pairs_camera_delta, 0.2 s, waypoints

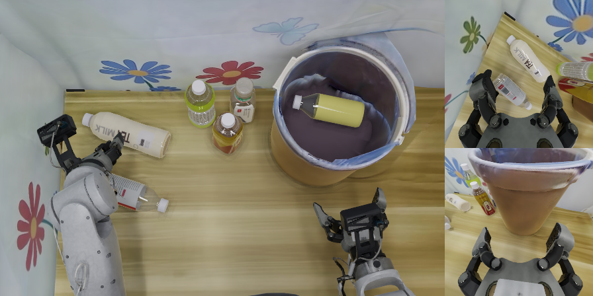R 244 92 1104, -22 -84 49, 97 -23 4, 121. L -262 2 1168, -10 -38 92, 87 -49 -11, 98. Camera 1283, 0 -24 -97

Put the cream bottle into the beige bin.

L: position x=+5 y=-16 z=+20 rotation rx=-4.7 ry=+2.9 rz=-7.9 grip=-1
